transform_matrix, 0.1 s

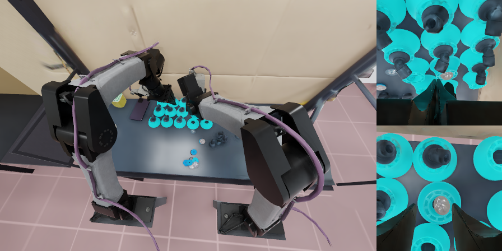R 442 -13 70, 72 1 -70, 2 -100 1, 37. L 432 93 96, 13 -16 -98, 97 -18 16, 0. Camera 66 -19 587, 46 6 -89, 7 -100 -3
right matrix: 0.696 0.019 0.718 0.442 0.022 -1.000 0.006 -0.013 0.718 0.012 -0.696 0.070; gripper: 0.037
left matrix: 0.197 0.972 0.128 0.432 0.971 -0.175 -0.162 0.093 -0.136 0.156 -0.978 0.096; gripper: 0.000

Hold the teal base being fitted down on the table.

right matrix: 0.689 0.003 0.725 0.443 0.062 -0.997 -0.055 -0.018 0.722 0.083 -0.687 0.056; gripper: 0.038
left matrix: 0.197 0.972 0.127 0.432 0.971 -0.176 -0.162 0.093 -0.135 0.155 -0.979 0.096
